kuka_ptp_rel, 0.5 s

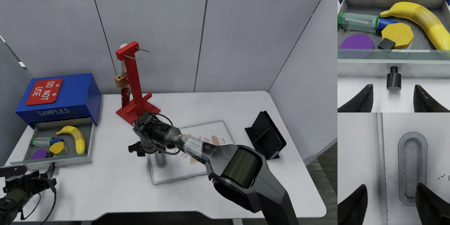R joints 54 130 -105 -8 64 44, 311 65 68, 16 3 -99, 20 -98 0, 48. L joints 64 85 -11 73 -44 -27, 228 436 72, 77 10 -63, 14 -99 0, 42. Camera -11 -10 699, 63 2 -78, 1 -100 -2

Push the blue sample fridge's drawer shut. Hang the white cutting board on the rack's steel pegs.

R: PTP_REL {A1 -0.30, A2 3.64, A3 2.47, A4 -0.26, A5 -5.93, A6 -0.47}
R: GRIP(49.6)
L: PTP_REL {A1 -8.77, A2 9.62, A3 -2.15, A4 -16.46, A5 -0.83, A6 11.20}
L: GRIP(42.2)
